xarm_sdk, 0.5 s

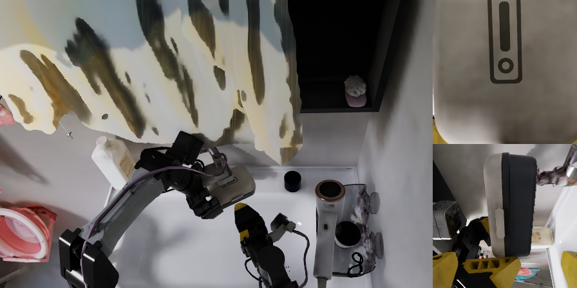R 311 -70 181, 87 49 -1, -1 0 -100, 82. L 367 17 179, 19 -34 -92, -87 -49 0, 85. Camera -100 -189 1035, 59 19 -79, 11 -98 -16
right.set_servo_cartesian([311.2, -69.8, 180.9, -90.5, 0.0, -60.4])
right.set_gripper_position(734)
left.set_servo_cartesian([367.1, 16.5, 178.6, 180.0, -22.8, -60.4])
left.set_gripper_position(766)

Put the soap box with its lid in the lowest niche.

right.set_servo_cartesian([311.1, -69.7, 180.8, -90.5, 0.0, -60.4])
right.set_gripper_position(742)
left.set_servo_cartesian([366.1, 15.3, 180.5, 179.5, -23.1, -60.3])
left.set_gripper_position(674)
